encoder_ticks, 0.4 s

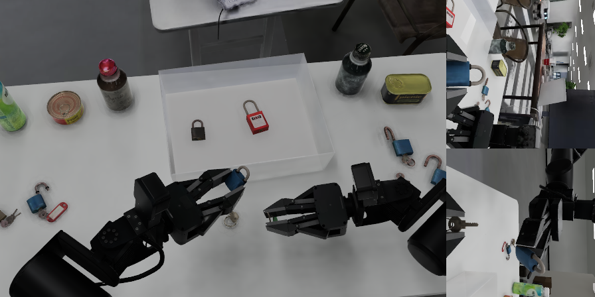R joints -28 -40 61 -71 -40 -23 55, 398 -63 127, 2 98 -21, 100 -2 -1, 17. L joints -7 38 -37 -105 31 5 -22, 438 11 201, 46 -87 -16, -88 -47 1, 30. Camera 142 55 870, 48 -5 -88, -11 -99 0
1733,1595,2748,1240,1598,1785,2678,17,1964,2482,1629,848,2397,2110,1795,30

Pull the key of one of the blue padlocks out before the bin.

1547,1426,2834,934,1790,2257,2639,3,1912,2341,1696,695,2508,2667,2255,18
